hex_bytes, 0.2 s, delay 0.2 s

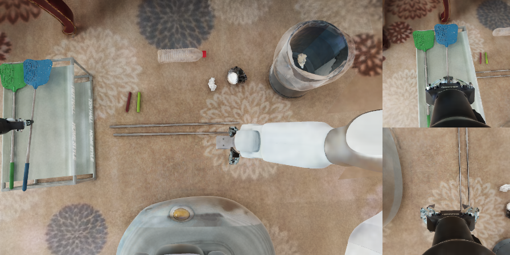R 168 973 61, -5 100 1, 2 0 100, 100. L -551 822 138, 1 96 27, 100 -1 0, 5. Camera 1063, 1 99 14, 100 -1 0

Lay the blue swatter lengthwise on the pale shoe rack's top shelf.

7FB7FF8008008008000007E67D289F7F57FC7DFFFF
